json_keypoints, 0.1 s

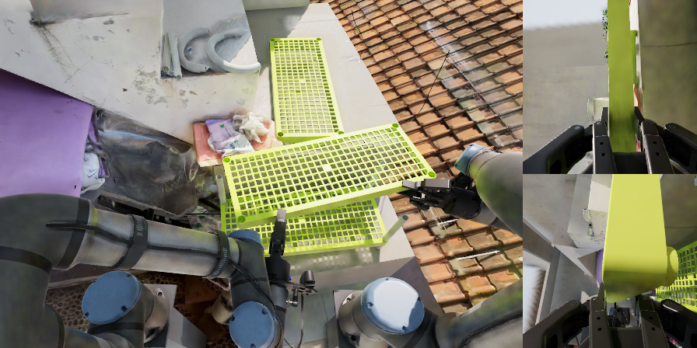R 291 -396 330, 31 95 1, 7 -1 -100, 32. L 196 -67 331, 99 -13 6, 6 2 -100, 32. Camera -153 -29 1019, 57 2 -82, 3 -100 0
{"right": {"points": [254.5, -510.1, 328.1, 289.4, -395.6, 355.6, 292.9, -396.0, 304.1]}, "left": {"points": [76.8, -51.4, 323.8, 197.2, -66.4, 305.1, 194.0, -67.5, 356.7]}}

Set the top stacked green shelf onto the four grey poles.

{"right": {"points": [245.6, -502.8, 322.4, 281.6, -388.5, 334.6, 283.0, -388.6, 314.4]}, "left": {"points": [75.7, -42.0, 319.8, 195.1, -57.0, 317.0, 193.9, -57.5, 337.0]}}
